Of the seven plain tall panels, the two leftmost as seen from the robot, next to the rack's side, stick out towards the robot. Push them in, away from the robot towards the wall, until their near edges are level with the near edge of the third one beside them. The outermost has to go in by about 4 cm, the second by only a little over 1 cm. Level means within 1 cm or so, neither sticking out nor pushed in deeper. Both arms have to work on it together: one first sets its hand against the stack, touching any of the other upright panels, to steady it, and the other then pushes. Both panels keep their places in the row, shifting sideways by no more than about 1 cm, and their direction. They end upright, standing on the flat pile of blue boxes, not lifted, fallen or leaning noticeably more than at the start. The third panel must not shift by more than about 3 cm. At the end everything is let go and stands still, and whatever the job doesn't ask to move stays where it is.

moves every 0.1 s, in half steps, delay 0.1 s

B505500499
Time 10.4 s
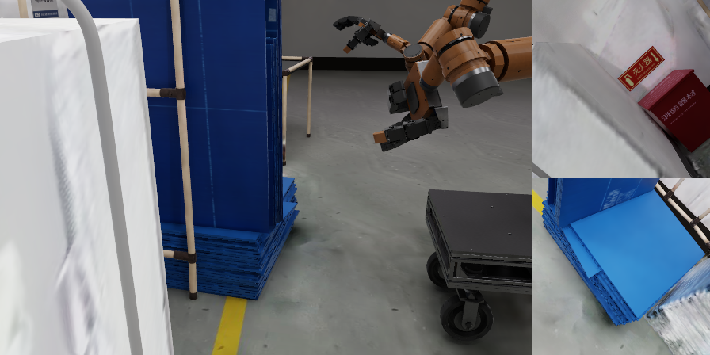C520 R587553812430572499499498400150e693525795 L569580558408538487488506599151e659529529 E500548

B510500499
B515499499
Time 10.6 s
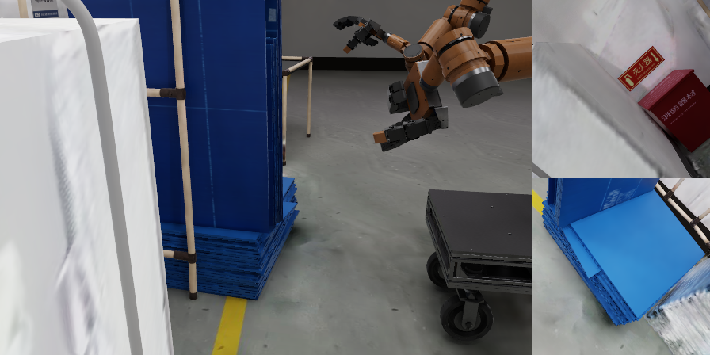C520 R586553812430572499499498400150e693525795 L568580558408538487488506599151e659529529 E500548

B519499499
B521499498
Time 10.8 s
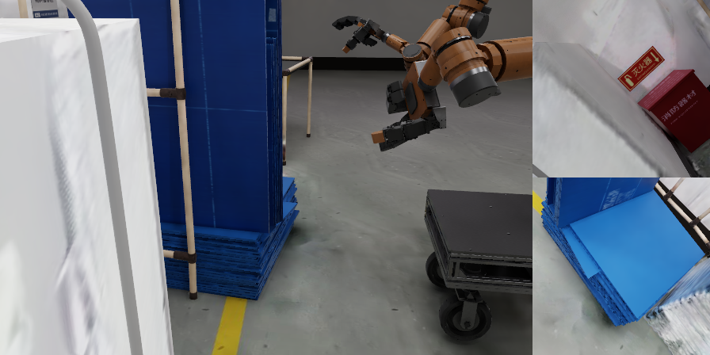C520 R585553813430572499499498400150e691525796 L567580558408538487488506599151e658529529 E500548

B522499498
B522499498
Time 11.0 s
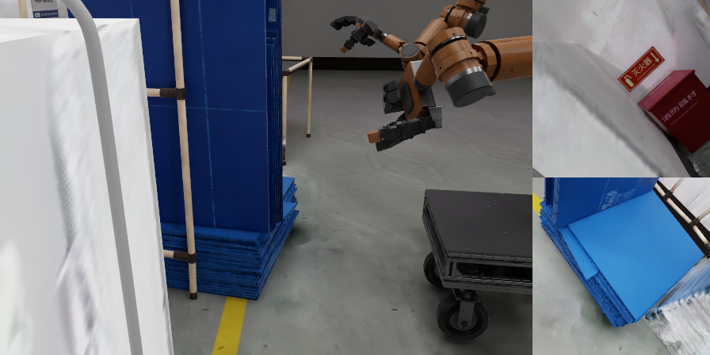C520 R582553813430572499499498400150e689525796 L564580559408538487488506599151e654529530 E500548

B522499498
B522499499
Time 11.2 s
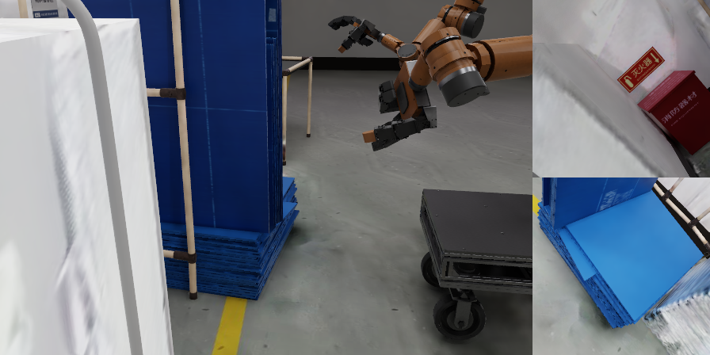C520 R581553814430572499499498400150e687525796 L562580560408538487488506599151e652529530 E500548

B522499498
B522499498
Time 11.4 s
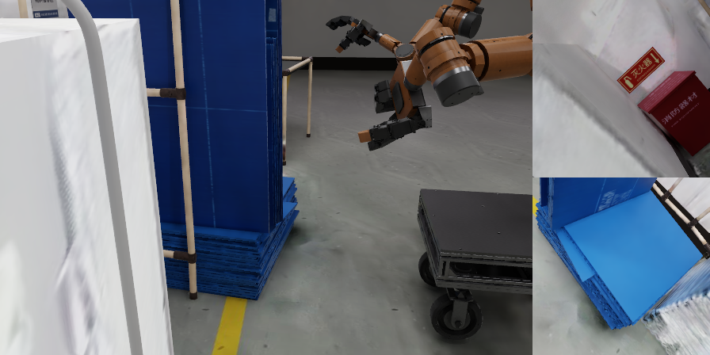C520 R578553814430572499499498400150e684525797 L559580560408538487489506599151e650529531 E500548

B522498498
B522498498
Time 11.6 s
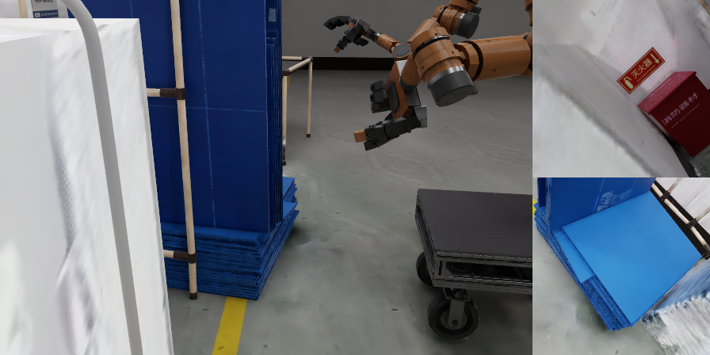C520 R576553815430572499499498400150e682525797 L557580561408538487489506599151e647529531 E500548

B522498499
B522498499
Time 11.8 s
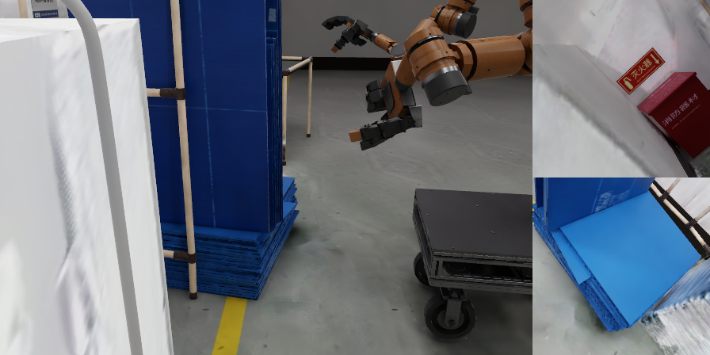C520 R574553815430572499499498400150e680525798 L554580561408538487489506599151e644529532 E500548

B522499498
B522499499
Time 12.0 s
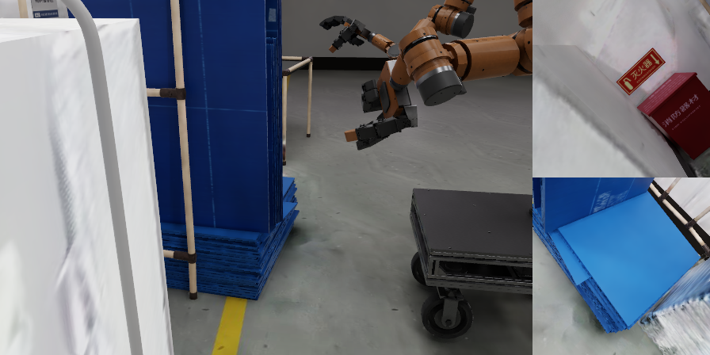C520 R571553816430572499499498400150e677525798 L552580562408538487489506599151e642529532 E500548

B522499498
B522498498
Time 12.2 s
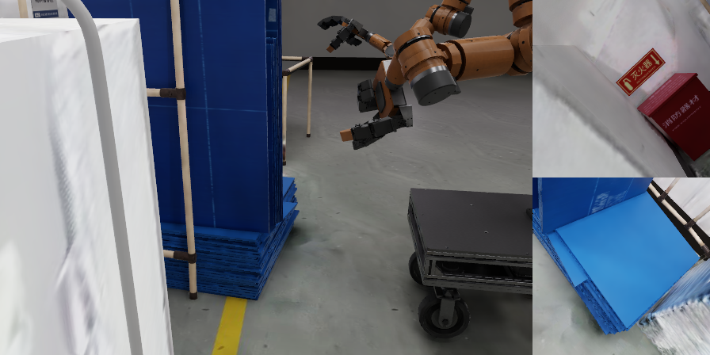C520 R569553816430572499499498400150e675525799 L549580562408538487489506599151e639529533 E500548

B522498499
B522498498
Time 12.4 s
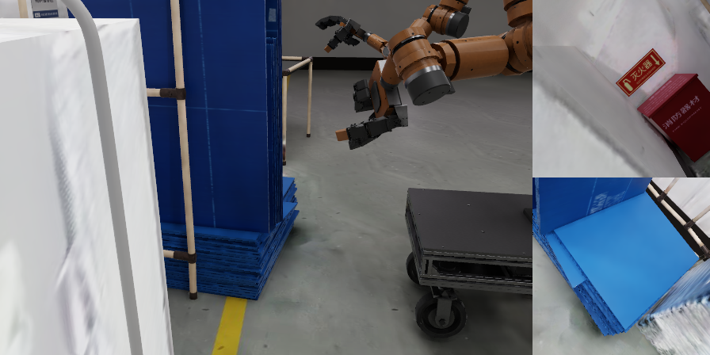C520 R567553817430572499499498400150e673525799 L546580563408538488489506599151e637529533 E500548

B522498498
B522498498
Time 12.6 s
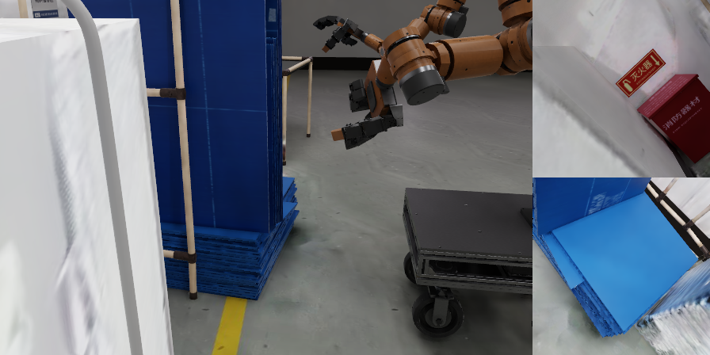C520 R564553818430572499498498400150e670525800 L543580564408538488489506599151e633529534 E500548

B522498498
B522498499
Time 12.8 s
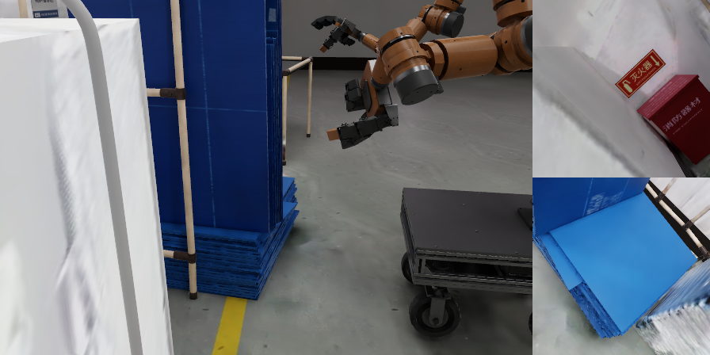C520 R562553818430572500498498400150e668525800 L541580564408538488489506599151e631529534 E500548

B522499499
B522499499
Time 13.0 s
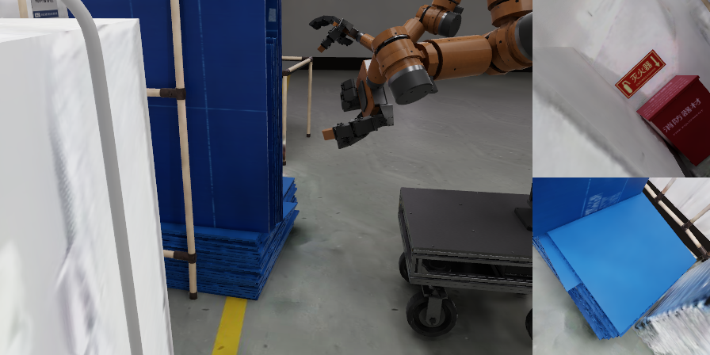C520 R560553819430572500498498400150e666525801 L538580565408538488489506599151e629529535 E500548

B522499498
B522498498
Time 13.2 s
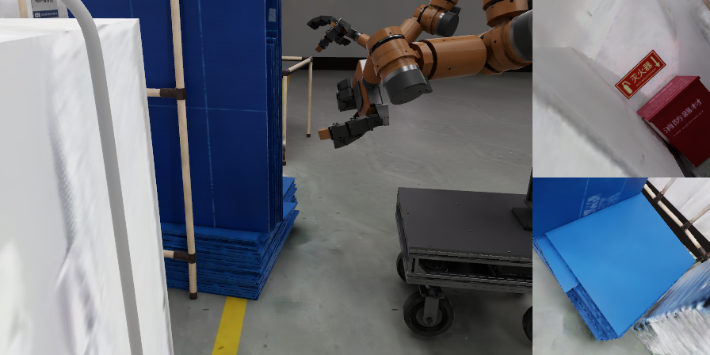C520 R557553820430572500498498400150e663525801 L536580566408538488489506599151e626529535 E500548

B522498498
B522498498
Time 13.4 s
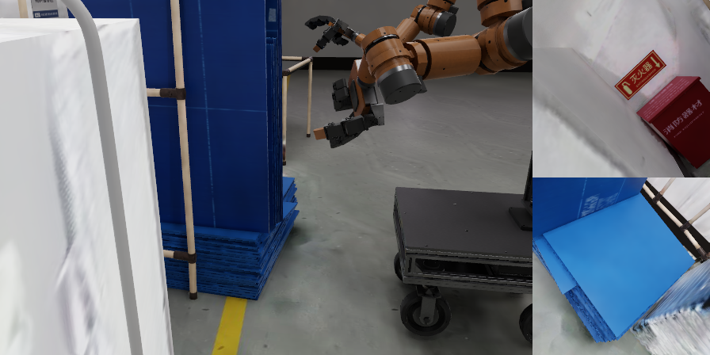C520 R555553820430572500498498400150e661525802 L533580566408538488490506599151e623529536 E500548

B522498498
B522498499
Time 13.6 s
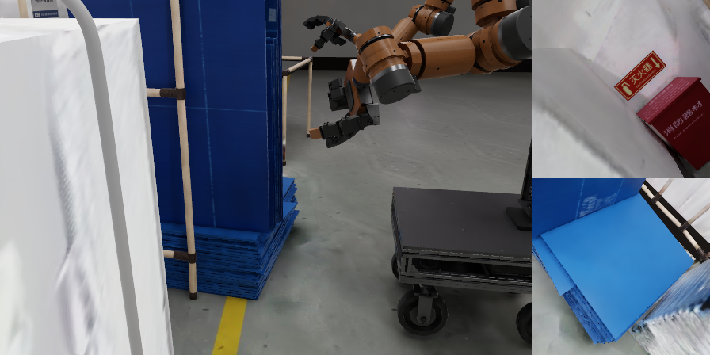C520 R553553821430572500498498400150e659525802 L531580567408538488490506599151e621529537 E500548

B522499499
B522499499
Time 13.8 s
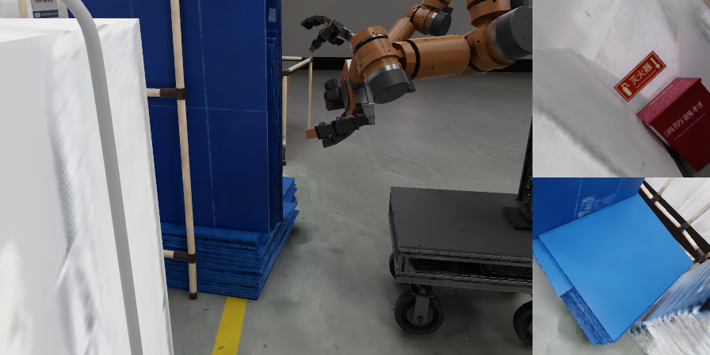C520 R550553821430572500498498400150e656525803 L528580568408538488490506599151e618529537 E500548

B522499499
B522498498
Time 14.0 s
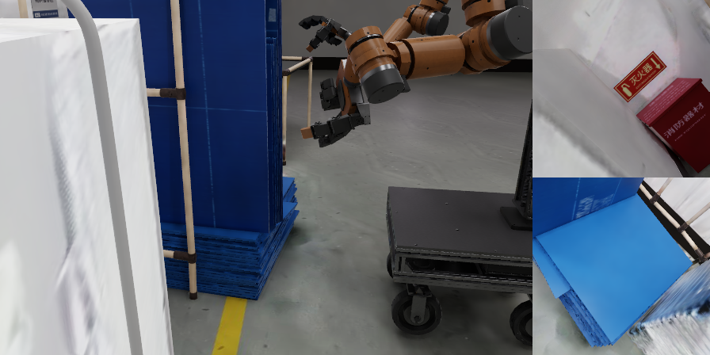C520 R548553822430572500498498400150e654525803 L526580568408538488490506599151e616529538 E500548

B522498498
B522498498
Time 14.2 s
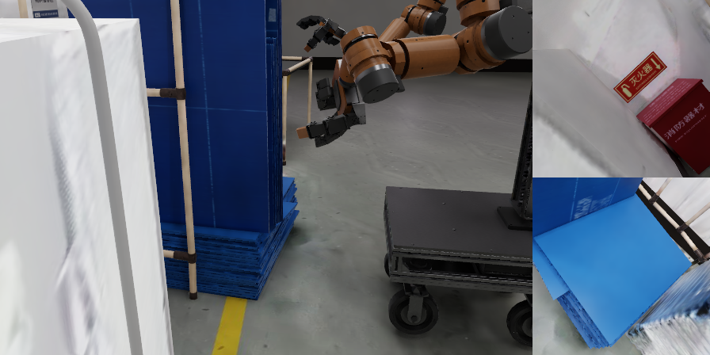C520 R546553823430572500498498400150e652525804 L523580569408538488490506599151e613529538 E500548

B522498498
B522498498
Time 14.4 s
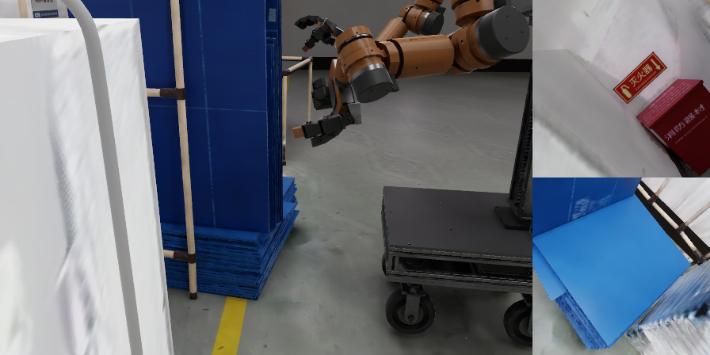C520 R543553823430572500497498400150e649525804 L520580570408538489490506599151e610529539 E500548

B522498499
B522498499
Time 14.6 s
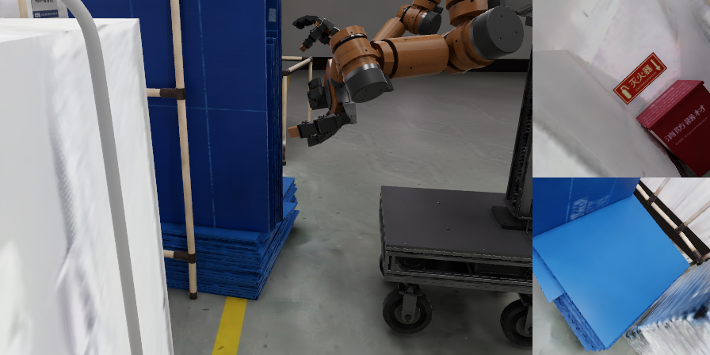C520 R541553824430572500497498400150e647525805 L518580570408538489490506599151e608529539 E500548

B522499498
B522499498
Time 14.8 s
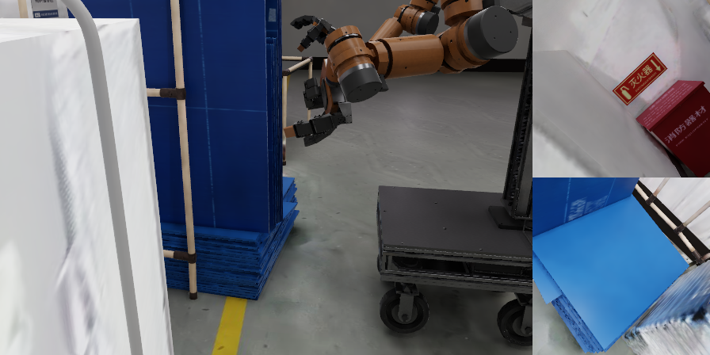C520 R539553825430572500497498400150e645525805 L515580571408538489490506599151e605529540 E500548

B522499498
B522498498
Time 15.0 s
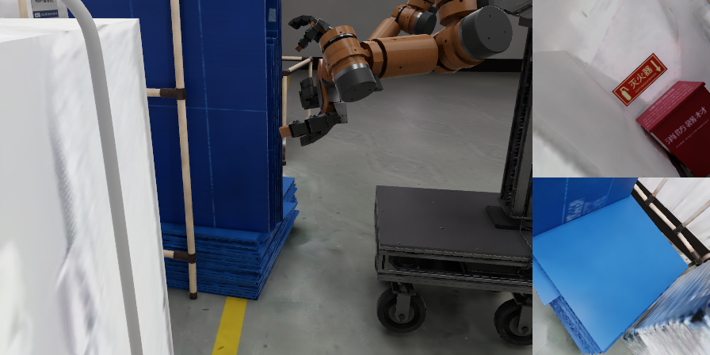C520 R536553825430572500497498400150e642525806 L513580572408538489490506599151e602529540 E500548

B522498499
B522498499
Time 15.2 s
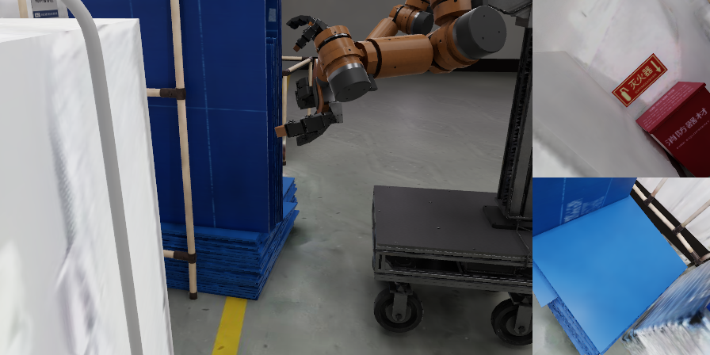C520 R534553826430572500497498400150e640525806 L510580572408538489491506599151e600529541 E500548

B522498498
B522498498
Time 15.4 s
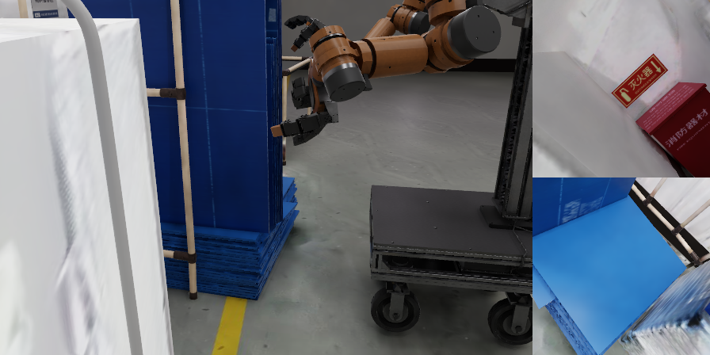C520 R532553826430572500497498400150e638525807 L507580573408538489491506599151e597529542 E500548

B522498498
B522499499
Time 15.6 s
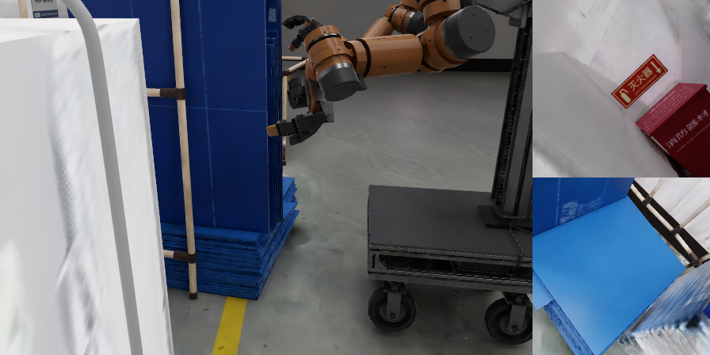C520 R529553827430572501497498400150e635525808 L505580574408538489491506599151e595529542 E500548

B522499499
B522499498
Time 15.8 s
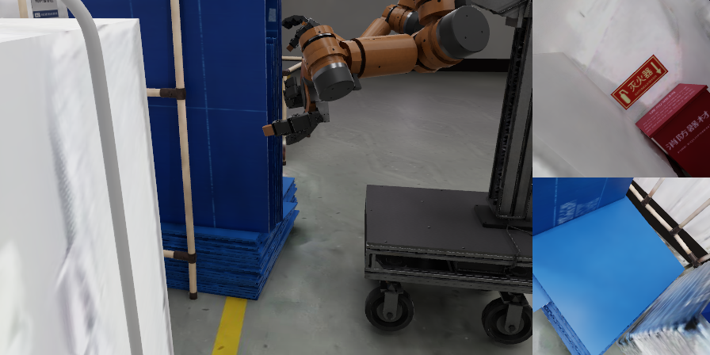C520 R527553828430572501497498400150e632525808 L502580574408538489491506599151e591529543 E500548

B522498498
B522498498
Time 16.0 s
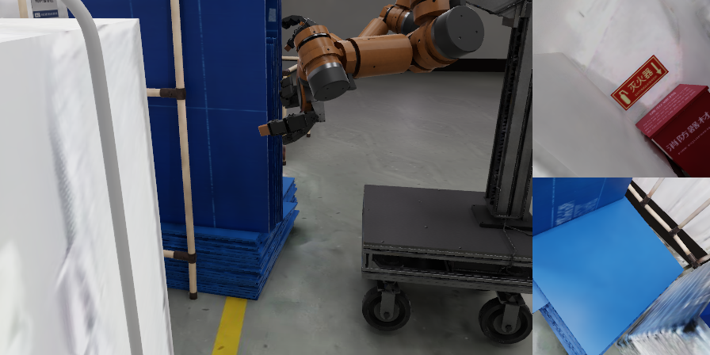C520 R525553828430572501497498400150e631525808 L500580575408538489491506599151e589529543 E500548

B517498499
B512498499
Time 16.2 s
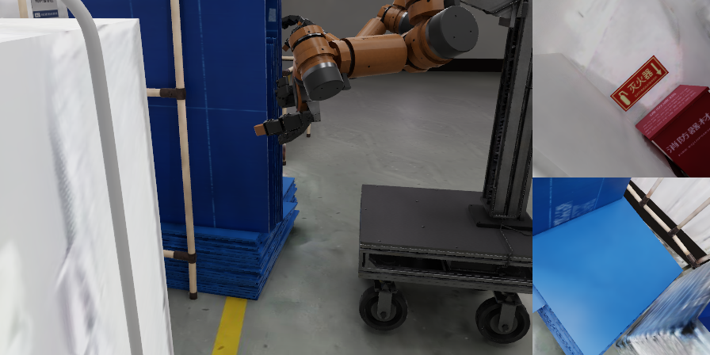C520 R523553829430572501496498400150e628525809 L497580576408538489491506599151e587529544 E500548

B508499499
hold
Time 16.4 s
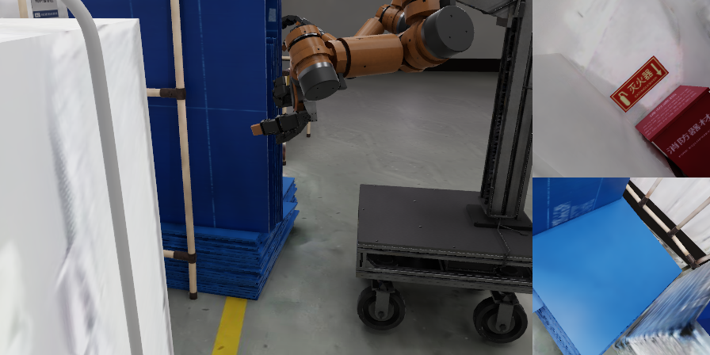C520 R521553830430572501496498400150e627525809 L495580576408538490491506599151e585529544 E500548

hold
hold
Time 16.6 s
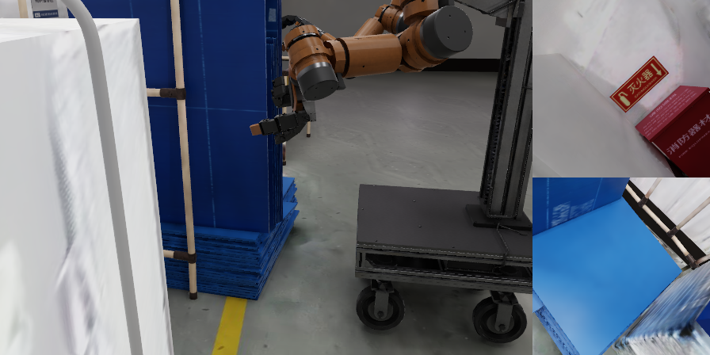C520 R521553830430572501496498400150e626525810 L495580576408538490491506599151e585529544 E500548

hold
hold
R501500482494496499490 L505500517500502502460
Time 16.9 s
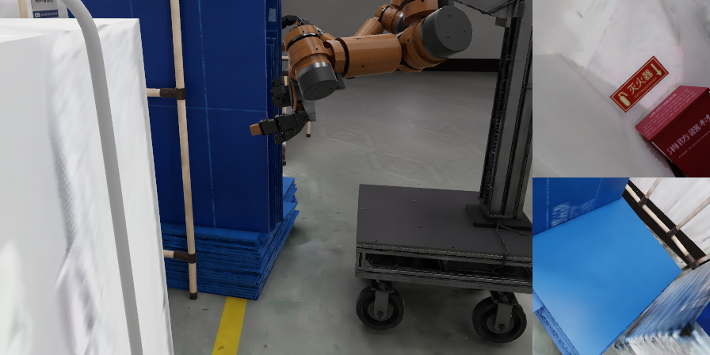C520 R521553830430572501496498400150e627525810 L495580576408538490491506599151e585529545 E500548

R502498465490492500490 L509502537503502504460
R504498434482488499500 L517502568503504506460
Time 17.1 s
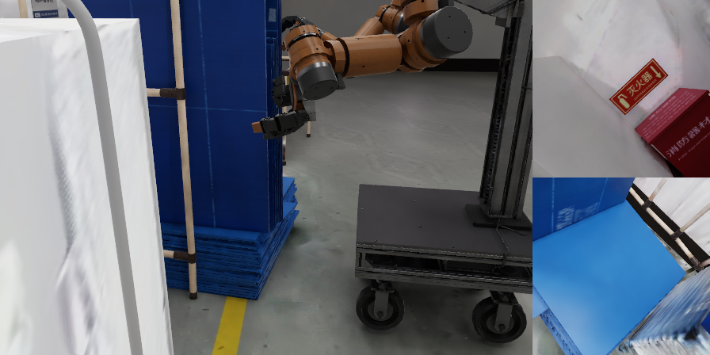C520 R521553826430572496499494400140e628525809 L496580580407536491492505600111e586529547 E500548

R506496409473482499500 L523502593503508508460
R507494393467478500500 L528502611506510511460
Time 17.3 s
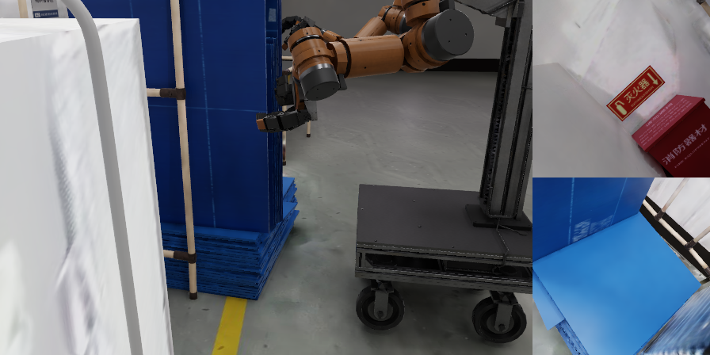C520 R521553819431571488504487401141e630526809 L497581587406534493494504600072e589530550 E500548

R508496387467478498500 L532502618506508511460
R507496383467478498500 L534502620506508509468
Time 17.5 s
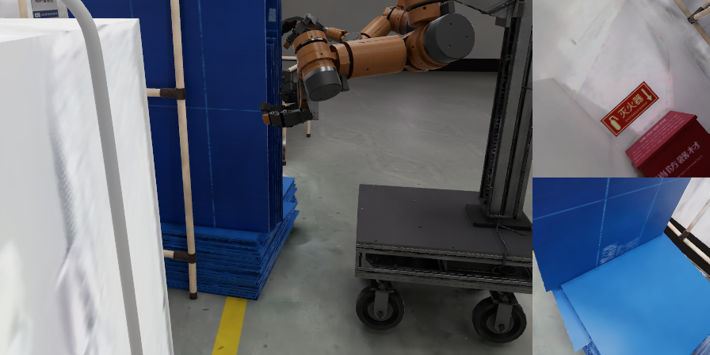C520 R522552807433569473512474404141e634526808 L500581600405530497497502600032e593530556 E500548

R505494385465478498500e505500495 L534500618506510509469
R503494386465478498500e498498498 L532500618508510511500e532496529
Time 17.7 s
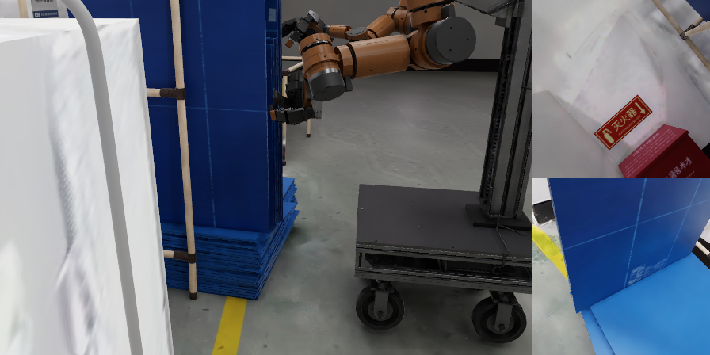C520 R522552794437565458520462410141e636526806 L504581613404526501501500600001e597530562 E500548

R501492384469476500500 L532500618508508511500e526494520
R501494384467476498500 L534504620506510509500
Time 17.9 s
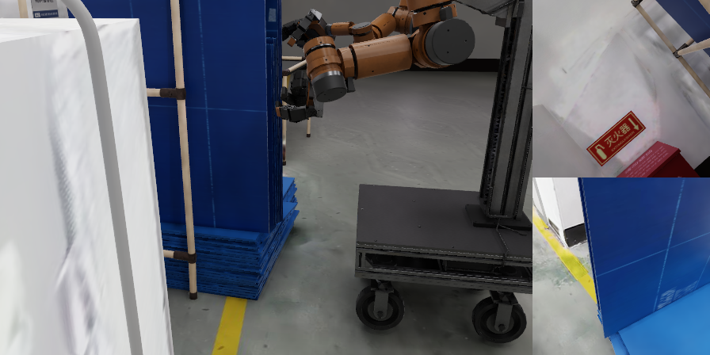C520 R522551782441559445527450418140e636526805 L507581626403522504504497600000e600530566 E500548

R499494384465478498500 L530502620506510511500
R495494387467478498500e480498489 L526498619506508511500
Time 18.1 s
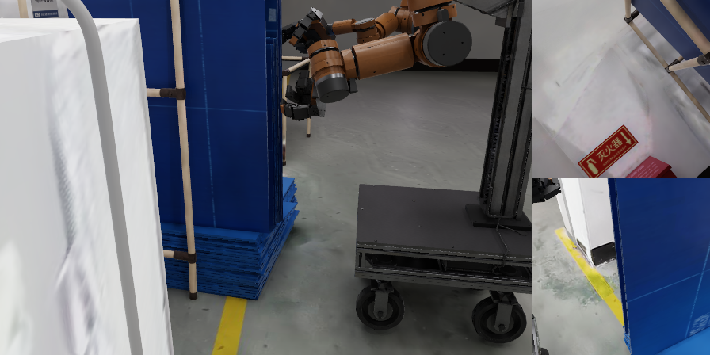C520 R522550769447552433534440427140e636526803 L510581639402518509508496600000e602529570 E500548

R495494383467478498500e471496495 L526500621506508509500e491494518
R489492384467478500500 L517500623506510509500e472496511
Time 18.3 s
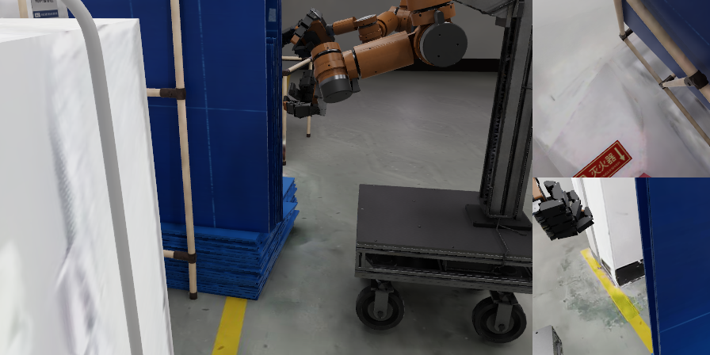C520 R522550753455540420540429442140e634526801 L513581655402512512511493599000e602527575 E500548

R485494385467476498500 L510502622506512511500
R480496390467478498500 L491498618506508511500
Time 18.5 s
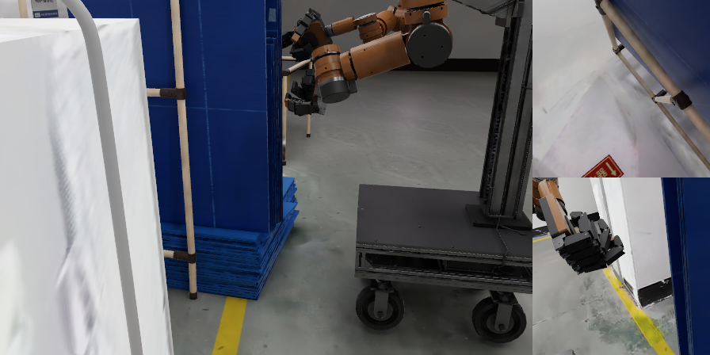C520 R520549743461532413543424452140e632526800 L514582665402509516515492599000e599526577 E500548

R475494395469480500500e449488489 L476498610506508509500
R473496418476482500500e445486498 L462496582505508507500e420480531
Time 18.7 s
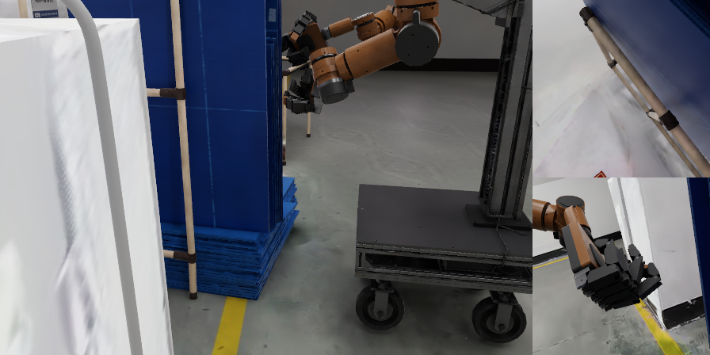C520 R518549732469520407546418466140e628525798 L513582677402504519519491598000e594524583 E500548

R469494443484486501500 L453494551503504506500e419480515
R477498466490492500500 L462498527
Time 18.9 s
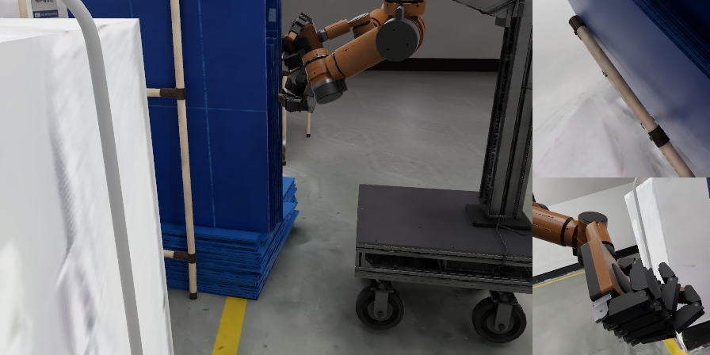C520 R515549724475512404548415476140e623523798 L508582685402502522521490597000e587522587 E500548

R486498480494496499500 L478498514502502502500
R494500491e479494508 L489500504
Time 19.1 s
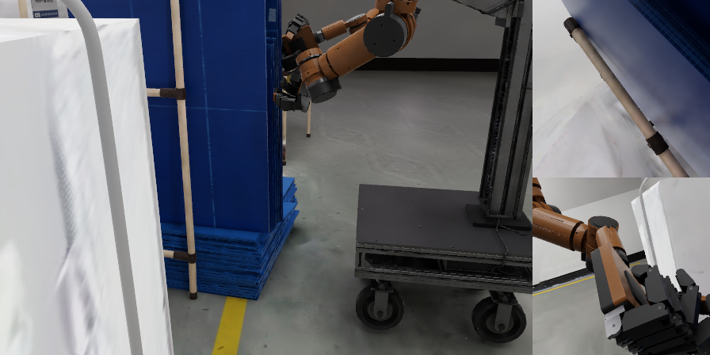C520 R513549721477509403548415480140e621523797 L505581688403500523522490597000e582520588 E500548

Re484494511 Le491500494
hold
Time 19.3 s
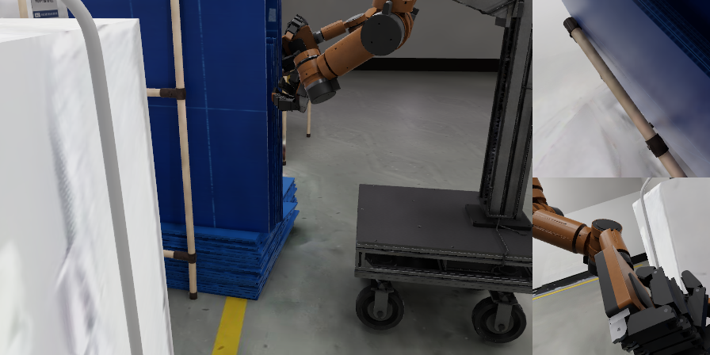C520 R513549720477508403548414481140e619522797 L504581688403500523523489597000e580520589 E500548

hold
hold
